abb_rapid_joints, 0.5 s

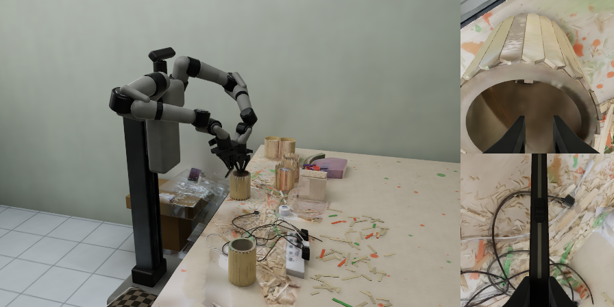R joints -45 85 -48 -133 -21 -11 -61, 382 -191 232, 19 16 -97, 63 74 24, 11. L joints -64 34 -78 -101 -52 -49 -57, 354 30 126, 5 -1 -100, 42 91 1, 17. Camera 909 -1657 857, -32 88 -34, 94 34 0
T_ROB_R: MoveAbsJ [-44.8,85.2,-48.3,-133.4,-20.7,-10.8,-61.0], vmax, fine, tool0;
T_ROB_R: g_MoveTo 11.1;
T_ROB_L: MoveAbsJ [-64.2,34.4,-77.9,-100.6,-52.3,-48.6,-57.5], vmax, fine, tool0;
T_ROB_L: g_MoveTo 16.9;

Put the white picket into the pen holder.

T_ROB_R: g_MoveTo 0.0;
T_ROB_L: MoveAbsJ [-61.7,52.9,-78.9,-114.1,-72.8,-36.3,-44.0], vmax, fine, tool0;
T_ROB_L: g_MoveTo 18.5;
